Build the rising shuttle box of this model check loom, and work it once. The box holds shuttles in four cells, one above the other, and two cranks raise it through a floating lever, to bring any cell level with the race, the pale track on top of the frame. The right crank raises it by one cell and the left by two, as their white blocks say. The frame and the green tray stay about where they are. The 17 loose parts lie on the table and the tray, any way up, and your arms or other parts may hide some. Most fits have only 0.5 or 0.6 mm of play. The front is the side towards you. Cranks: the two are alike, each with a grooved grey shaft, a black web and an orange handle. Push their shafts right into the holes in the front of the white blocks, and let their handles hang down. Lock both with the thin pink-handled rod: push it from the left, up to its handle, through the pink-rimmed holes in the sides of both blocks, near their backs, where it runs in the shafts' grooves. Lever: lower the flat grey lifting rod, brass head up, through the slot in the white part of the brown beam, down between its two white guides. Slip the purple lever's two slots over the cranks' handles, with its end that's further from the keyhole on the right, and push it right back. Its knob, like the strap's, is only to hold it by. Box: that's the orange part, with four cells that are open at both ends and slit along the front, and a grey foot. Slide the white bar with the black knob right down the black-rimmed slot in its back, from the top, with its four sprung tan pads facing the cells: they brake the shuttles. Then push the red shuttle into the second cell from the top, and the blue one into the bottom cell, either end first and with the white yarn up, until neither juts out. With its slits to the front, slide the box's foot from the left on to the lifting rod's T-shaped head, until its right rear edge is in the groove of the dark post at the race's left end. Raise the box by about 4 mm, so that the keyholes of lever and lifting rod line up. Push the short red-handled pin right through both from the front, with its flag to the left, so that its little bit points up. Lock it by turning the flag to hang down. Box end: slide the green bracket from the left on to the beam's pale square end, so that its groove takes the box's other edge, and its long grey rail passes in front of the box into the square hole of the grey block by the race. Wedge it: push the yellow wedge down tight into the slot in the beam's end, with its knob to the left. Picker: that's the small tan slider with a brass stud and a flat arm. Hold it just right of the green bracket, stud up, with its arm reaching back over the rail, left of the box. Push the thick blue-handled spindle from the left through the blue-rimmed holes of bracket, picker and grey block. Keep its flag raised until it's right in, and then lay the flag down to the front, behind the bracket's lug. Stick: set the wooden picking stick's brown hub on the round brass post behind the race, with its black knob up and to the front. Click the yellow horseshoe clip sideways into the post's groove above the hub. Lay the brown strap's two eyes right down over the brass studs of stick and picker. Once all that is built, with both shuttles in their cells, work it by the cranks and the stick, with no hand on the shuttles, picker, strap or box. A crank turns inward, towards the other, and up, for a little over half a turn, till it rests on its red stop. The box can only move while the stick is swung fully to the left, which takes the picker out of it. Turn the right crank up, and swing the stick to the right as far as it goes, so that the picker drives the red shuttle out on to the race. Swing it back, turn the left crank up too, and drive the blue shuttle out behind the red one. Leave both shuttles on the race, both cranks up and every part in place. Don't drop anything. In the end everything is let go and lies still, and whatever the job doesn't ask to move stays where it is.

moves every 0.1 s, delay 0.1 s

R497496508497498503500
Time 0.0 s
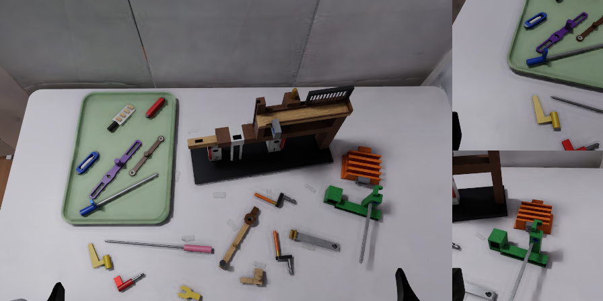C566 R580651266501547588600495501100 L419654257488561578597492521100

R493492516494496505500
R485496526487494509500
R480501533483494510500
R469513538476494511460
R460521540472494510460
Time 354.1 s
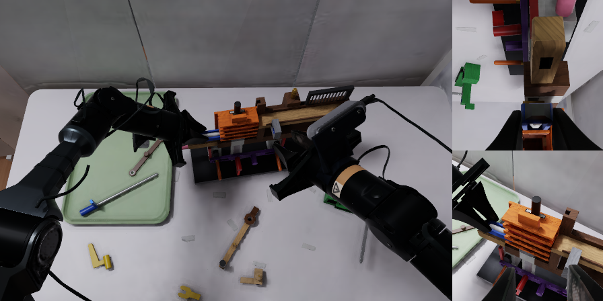C566 R522635316451552570581496559033 L486672337570570513483499599019

L508500501
L507500501
L508501502
L506501502
L503501501
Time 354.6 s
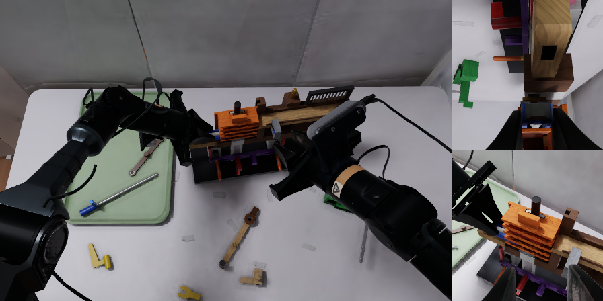C566 R522635316451552570581497559033 L489672338571570513483499598019

hold
hold
hold
R495504501501496495500 L500501501500500501522
R489508502502492490500 L500501500500500501522
R483513502502489486500 L488487497500500500512
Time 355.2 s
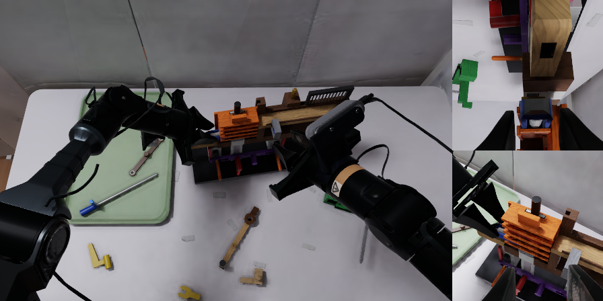C566 R521636316451552570580494560033 L490672338570570513483499598034

R480515500502487484500 L477474494
R479517499503486482500 L464488501504494507500
R478518499503484482500 L455510508507489514500
R480517498503485482500 L453533513511485521500
R481516498503486483500 L454544519515484524500
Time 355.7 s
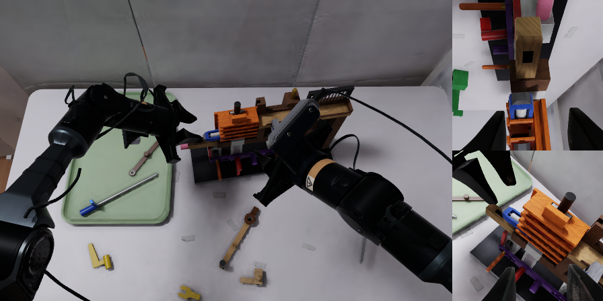C566 R513642317451561563563475573033 L479670339562575522476491597040

R488510498502491490500 L455539519520486524460
R495505499502495494500 L457531518523489524460
R499501499501498497500 L462518515527493522476
L467508513530496520500
L478497508532502517500
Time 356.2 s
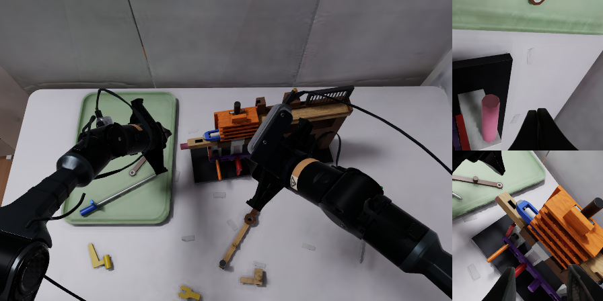C566 R509646316452565559553468579033 L461685345529580552469456584000

L487488504533506514500
L502480496533511510500
L514475489533515506500
L528472480531518501500
L536470474529520498500
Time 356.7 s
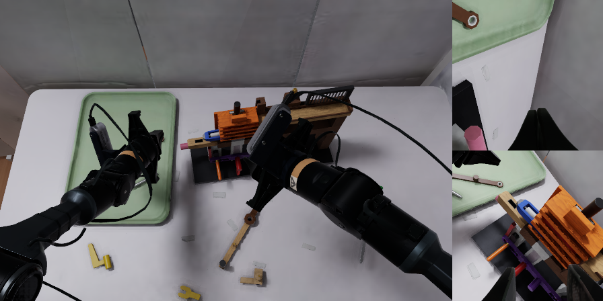C566 R509646316452565559552467579033 L460682344524556580487421559000

L539474477521517496500
L539479482515513496500
L533487490509507498500
L526494495505503499500
L514499498
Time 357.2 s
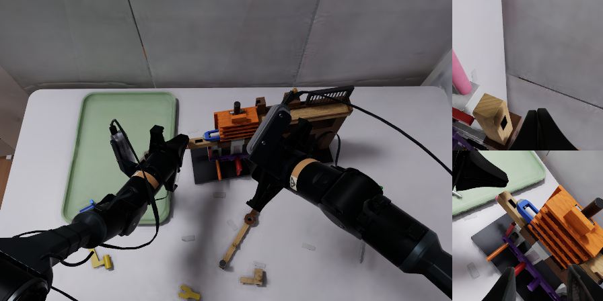C566 R509646316452565559552467579033 L475674337542534584493409541000

L505499501
L500498502
L499498502
hold
hold
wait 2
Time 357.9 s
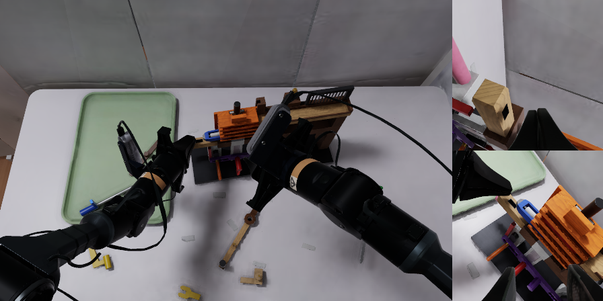C566 R509646316452565559552467579033 L478674337542534584493409540000

hold
hold
hold
hold
hold
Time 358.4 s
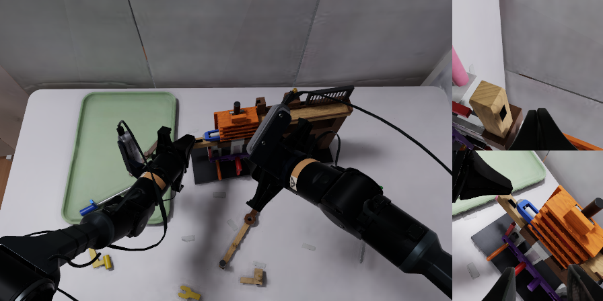C566 R509646316452565559552467579033 L478673337542533584494408539000

L505500501
L511499502499499500500
L514499501
L515501500
L514504499
L514505499
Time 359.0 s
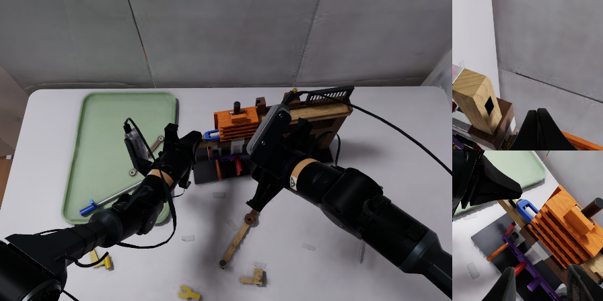C566 R509646316452565559552467579033 L482672339541532585493408538000

L514504499
L514504499
L514504499
L514504499
L517504499
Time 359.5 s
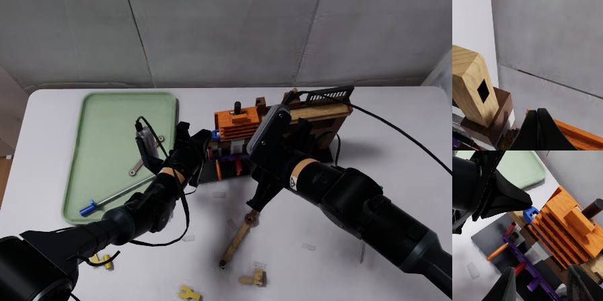C566 R509646316452565559552467579033 L487672340541532586493408538000

L520504499
L516504498
L509504497
L503504496
L500504496
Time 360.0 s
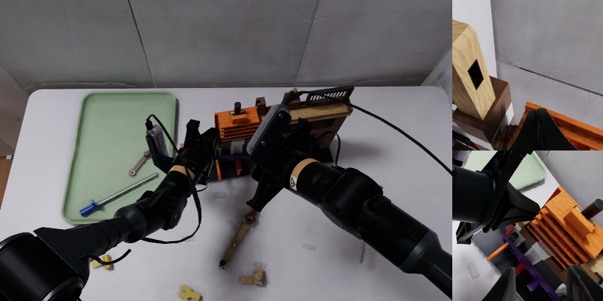C566 R509646316452565559552467579033 L491672341540532586492408538000

L500504496
L500504496
L500504496
L500504496
L500504496
L500503497
hold
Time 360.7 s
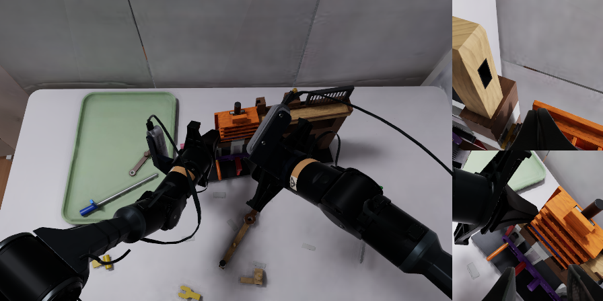C566 R509646316452565559552467579033 L491673340541534585494408539000

hold
hold
L492499497
L485500495
L483500495501501500500
L484498498
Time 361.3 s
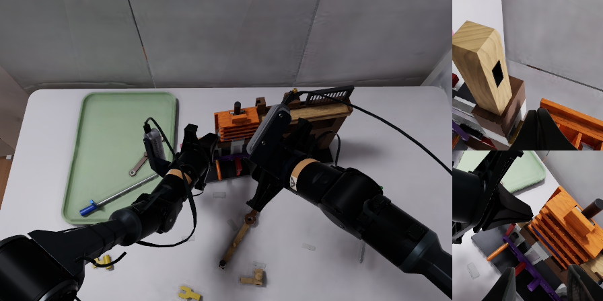C566 R509646316452565559552467579033 L489674338542535584495409541000

L496495501
L506494503503500498500
L511494504502499498500
L514494505
L517495505
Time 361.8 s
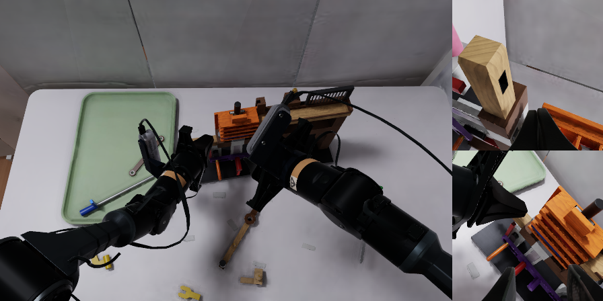C566 R509646316452565559552467579033 L488674338542535584494409541000

L519498505
L514500504
L507501503
L501501501
L498501500
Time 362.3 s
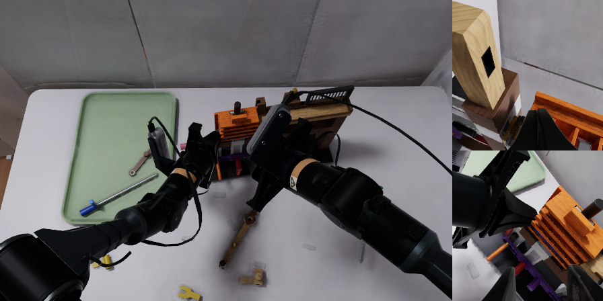C566 R509646316452565559552467579033 L493673339542533585493408540000

L498501501
L498501501
hold
hold
R494503500498503508500
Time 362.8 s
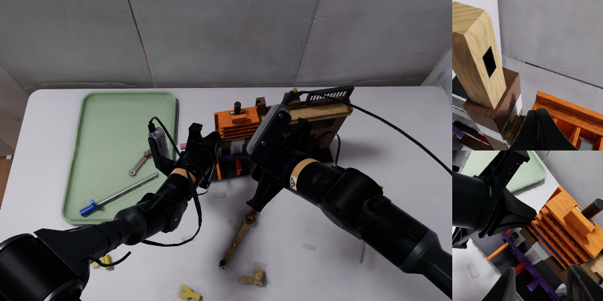C566 R509646316452565559552467579033 L493673339542533584494408539000

R487506498495505515500
R484508499493508520500
R483509499491509522500
R483508500490511525500
R483507500489512527500
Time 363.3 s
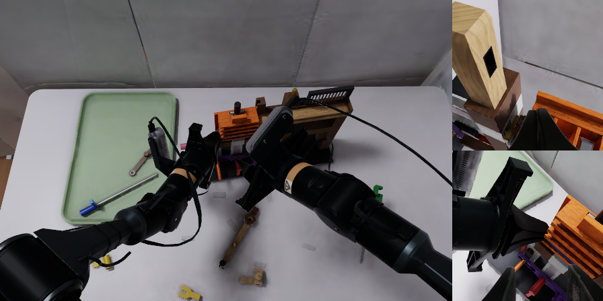C566 R505648316445559559562482576033 L493673339542533584494408540000

R484507502488514529500
R486508503487515530500
R488510505486515531532
R490512506486515531532
R493514507485516531518
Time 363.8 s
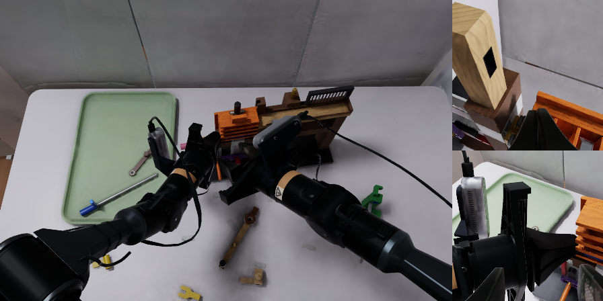C566 R499651317436547561575521562054 L493673339542533584494408540000

R496515508484517531500
R500516510484517531500
R502517511485517531500
R506519512485518530500
R510519513485518530500
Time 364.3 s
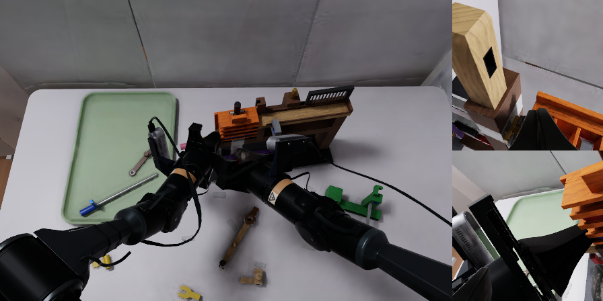C566 R497659321435535567570562535064 L493673339542533584494408540000

R515520512486519530500
R518520512487519531500
R522519511488519530500
R525518511489519530500
R526515510491517527500
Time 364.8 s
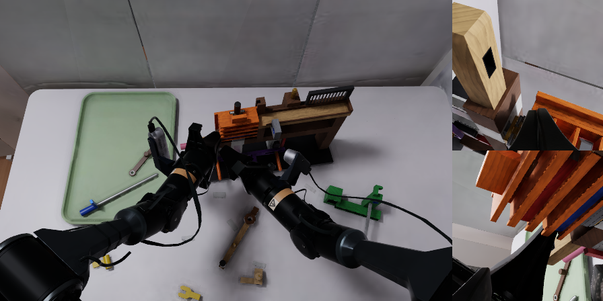C566 R501668325441525577544590505064 L492673339542533584494408539000

R526513510493516525500
R526511512494515523500
R526509514495514521500
R519505518497510514500
R513502521499506508500
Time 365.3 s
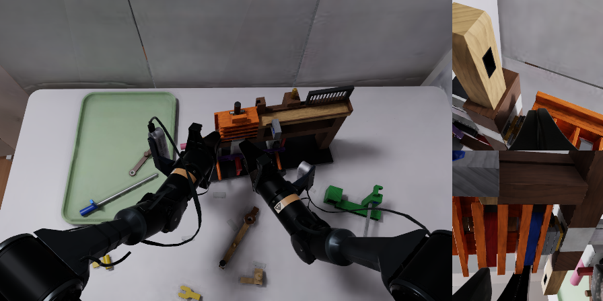C566 R509673329451517585514598489064 L492673339542533584494408539000

R508500516500504504500
R505498509501502502500
R503498503
R503498502
R503498502
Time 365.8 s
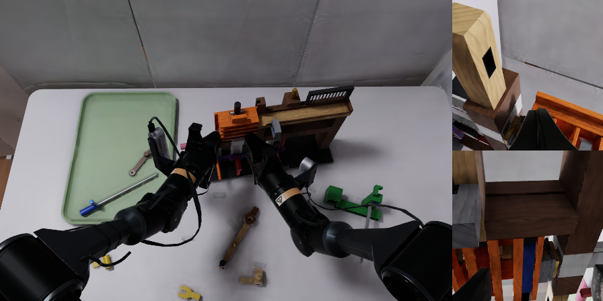C566 R511674333453516587509599487064 L492673339542533584494408539000

R503498502
R503498502
R503498502
R502498501
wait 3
R501499503
R502499506
R501499508
R500500508
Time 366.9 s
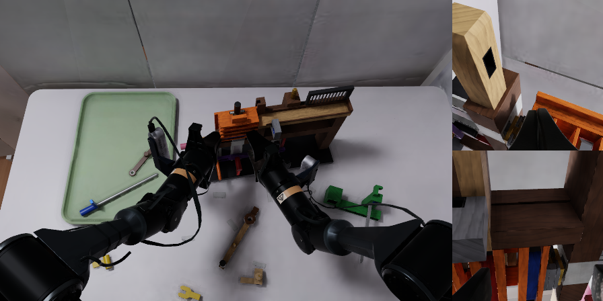C566 R512673335454514588508599488064 L492673339542533584494408539000

R500501507
R500502507
R500502505
R500501503
hold
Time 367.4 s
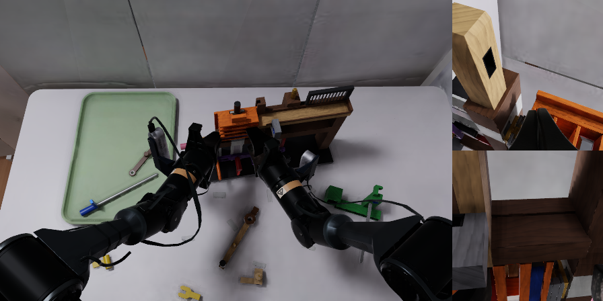C566 R512673337454514587508599488064 L492673339542533584494408539000

hold
R498501503
R497501504
R495501503
R492500502
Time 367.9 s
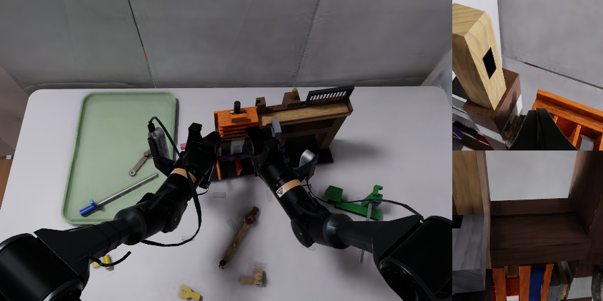C566 R512673338454515587508599488064 L492673339542533584494408539000

R489500502
R489500502
R487500502
R485500502
R483500501
R481501500
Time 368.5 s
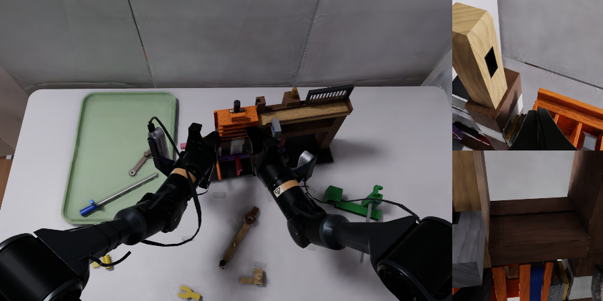C566 R511673338456515589506599487064 L492673339542533584494408539000

R479501499500497498500
R479501499500497498500
R480501500500497498500
R481500500
R481500500
